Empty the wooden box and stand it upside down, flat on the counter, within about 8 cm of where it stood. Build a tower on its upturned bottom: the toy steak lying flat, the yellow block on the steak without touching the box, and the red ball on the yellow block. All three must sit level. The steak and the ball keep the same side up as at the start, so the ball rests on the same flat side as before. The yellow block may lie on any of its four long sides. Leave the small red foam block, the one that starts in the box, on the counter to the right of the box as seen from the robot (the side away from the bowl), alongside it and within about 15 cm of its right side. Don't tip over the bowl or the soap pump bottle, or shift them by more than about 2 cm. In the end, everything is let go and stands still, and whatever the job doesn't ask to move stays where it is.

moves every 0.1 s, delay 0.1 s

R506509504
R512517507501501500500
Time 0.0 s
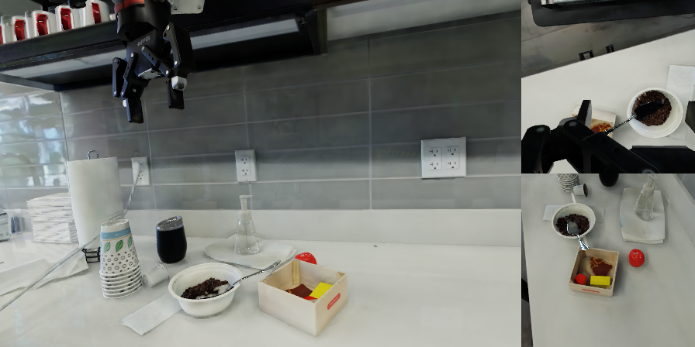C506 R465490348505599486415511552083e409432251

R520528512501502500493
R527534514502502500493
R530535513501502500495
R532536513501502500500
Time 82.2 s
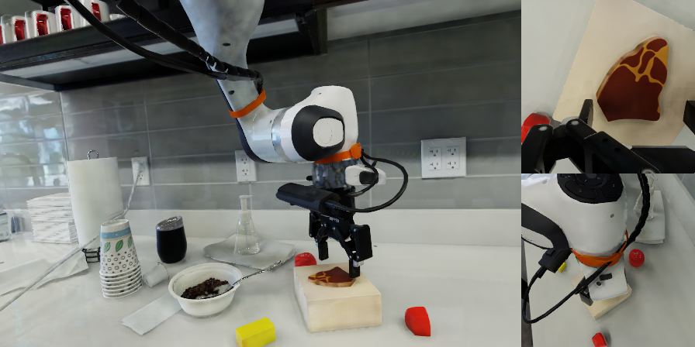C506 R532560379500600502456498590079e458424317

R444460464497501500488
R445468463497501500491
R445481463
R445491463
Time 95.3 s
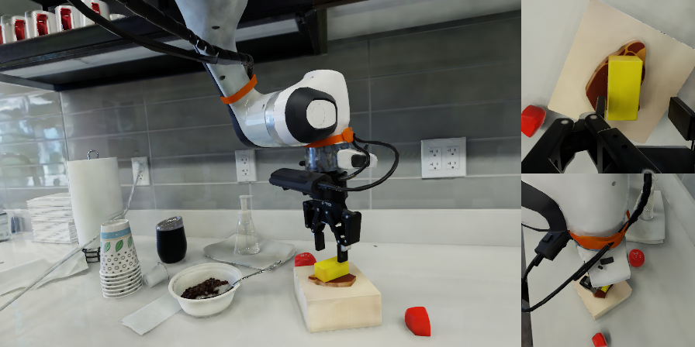C506 R531555387500600503454498589060e458425319

R489499536497502500508
R491507540497502500505
R494510530496502500500
R495516531496502501509
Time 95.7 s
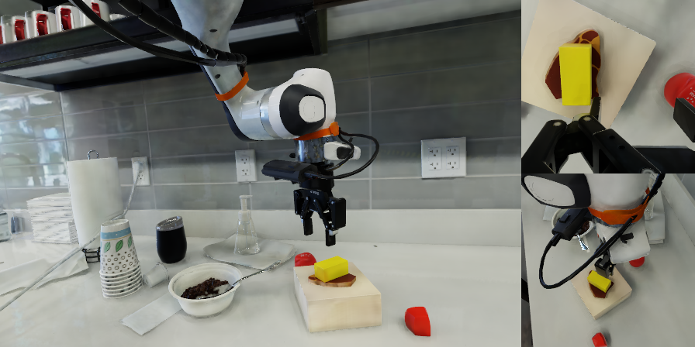C506 R528555398501600503454497589066e459427323

R495519532496502501509
R494520535496502501509
R495516527496502501500
R494516525496502501500
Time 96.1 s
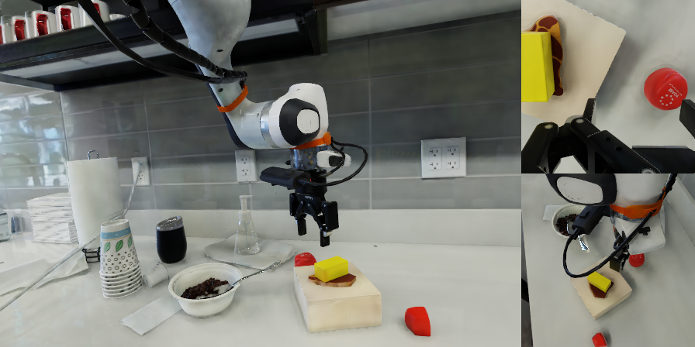C506 R527560407500600503453498588076e461430329

R495514521497502500500
R495513520497502500500
R495512518497502500500
R496510515497502500500
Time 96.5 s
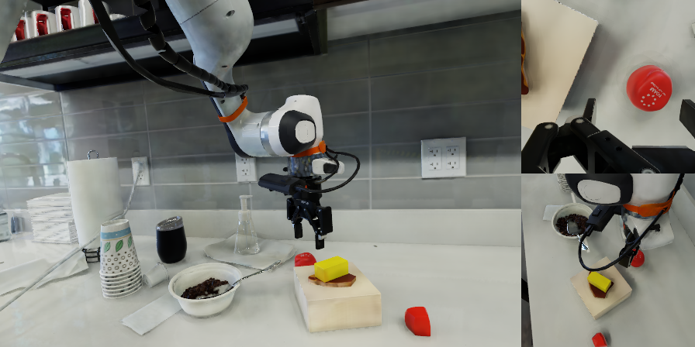C506 R526563413500600502453498588076e463434334

R497508511497502500500
R497507507497502500508
R497507504497502500508
R496508503497502500506
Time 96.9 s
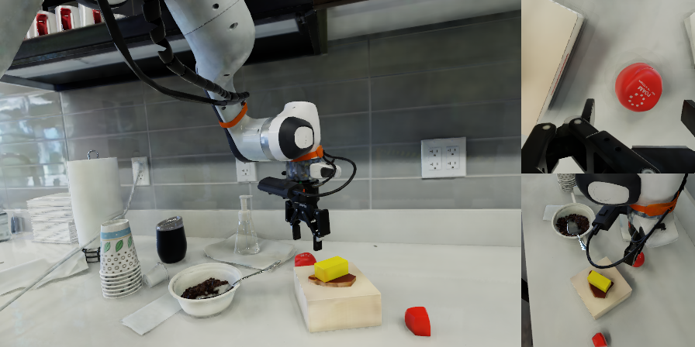C506 R525566416500600502453498588084e464436336

R496509503497502500500
R496510504498502500500
R497507503498502500500
R498505502498503500500
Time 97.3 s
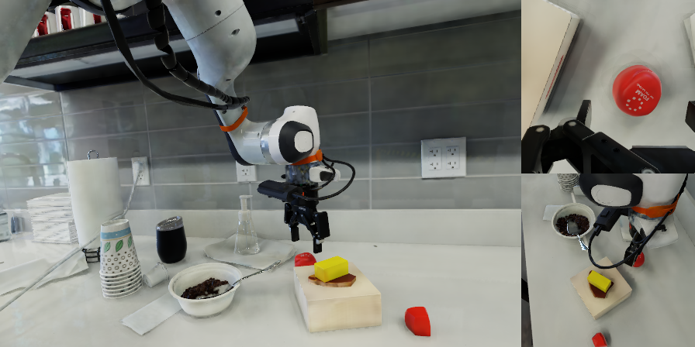C506 R525568417499600501453499588084e464437338

R498502502498503499500
R498501501499503499500
R498501501
R498501501
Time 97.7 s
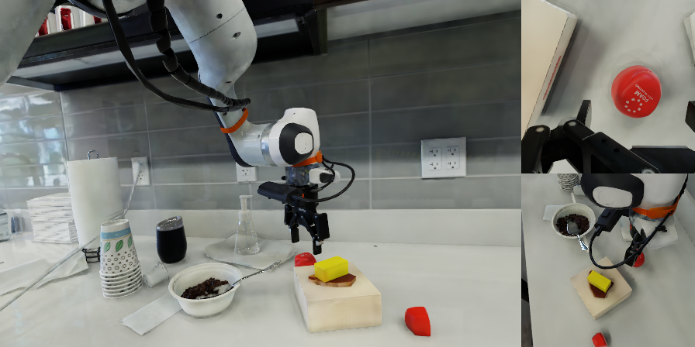C506 R525569417499600501454499589084e464438338

hold
hold
R501500498
R502500498
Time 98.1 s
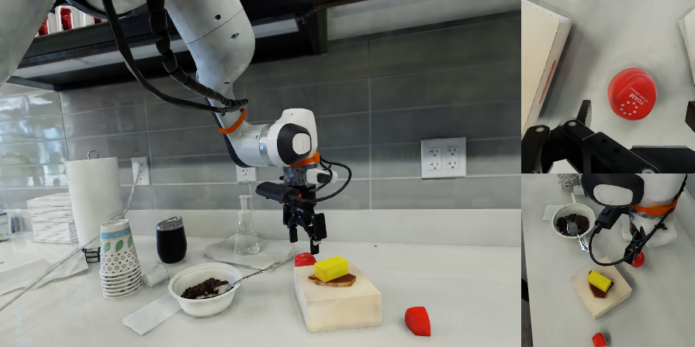C506 R524569418500600501456499590084e464438339

R502500498
R502500498
hold
hold
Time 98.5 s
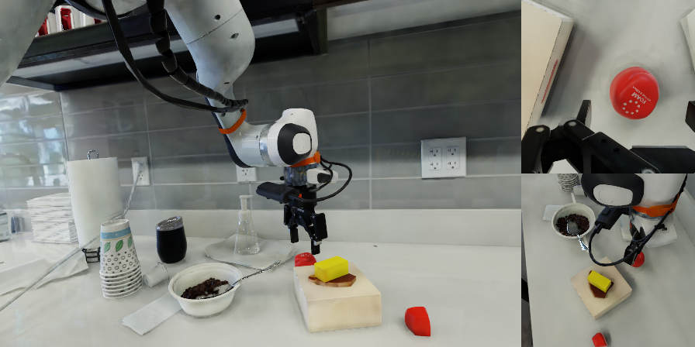C506 R524569417500600500456500590084e464438339

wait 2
R501509501
R502518503
R503524504
R504527506
R503524505
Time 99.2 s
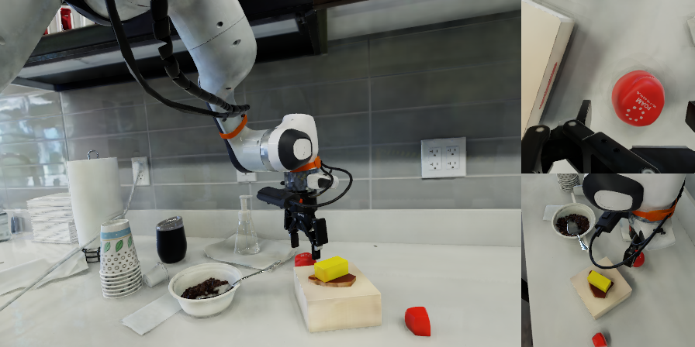C506 R525575417500600499456501590084e465440341

R502519504
R501511504
R500504504
R500500504501499500460
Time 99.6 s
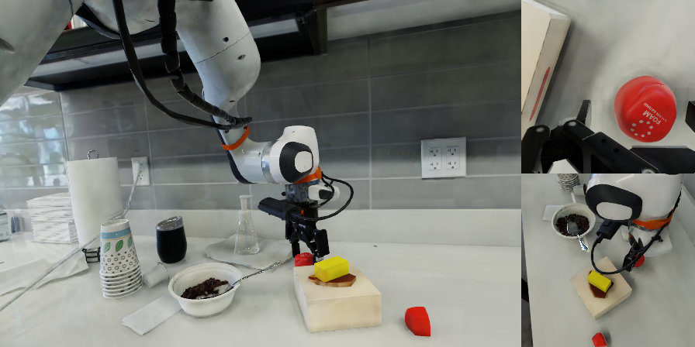C506 R525579417500600499456501590084e466443343

R500499504501499500460
R500499504501499500460
R500499503501499500460
R500500502501499500460
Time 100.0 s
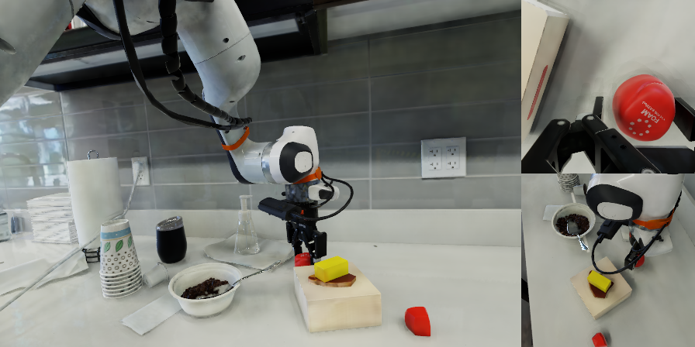C506 R525579417500600499455501590053e466443343

R499500502501499501460
R500501501501500501460
R500501501501500501460
R500501500501500501460
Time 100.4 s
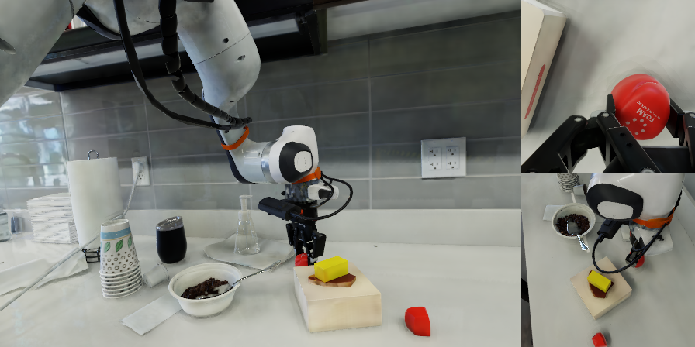C506 R525579418500600499455501589042e466443343

R500501500500500500460
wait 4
R498488496
R496476492
R497458482
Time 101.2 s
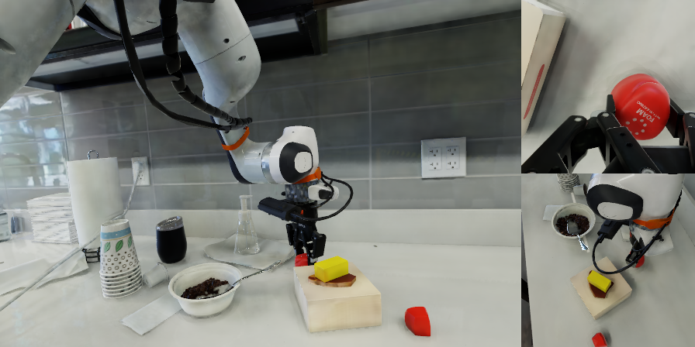C506 R525578418500600500455500589042e466442342

R498442471
R499434457
R499431447
R499437439
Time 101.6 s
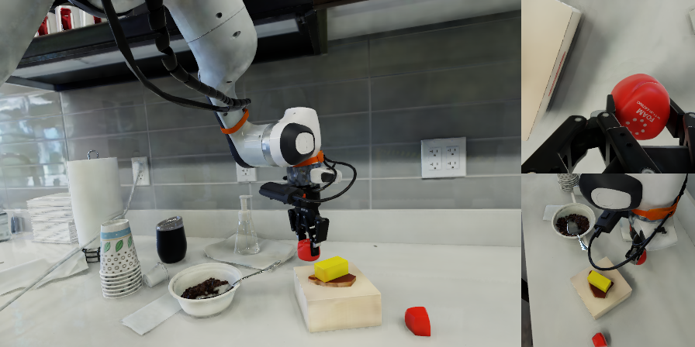C506 R528564414501600502456499590042e463435335

R498444434
R498458433
R497469435
R496479442
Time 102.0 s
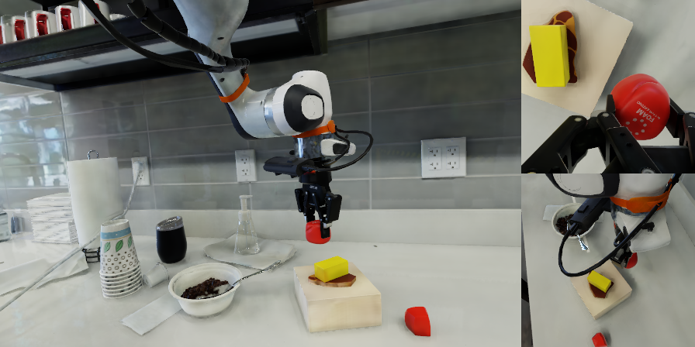C506 R532550396501600501456500590042e458426322

R495487449
R495492456
R495495462
R496495467
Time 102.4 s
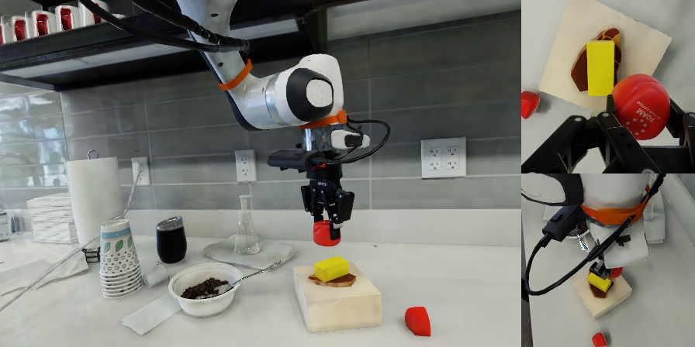C506 R533549387501600500456500590042e457423317

R496495476
R495498481
R495500485
R495502487
